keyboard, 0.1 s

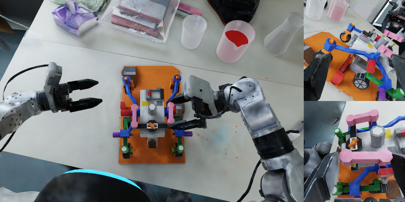R 49 519 177, -86 51 -6, 5 20 98, 60. L -144 527 239, 95 15 27, 31 -46 -83, 73. Camera 682, 0 93 37, 100 0 0

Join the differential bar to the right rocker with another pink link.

R> r1 x13
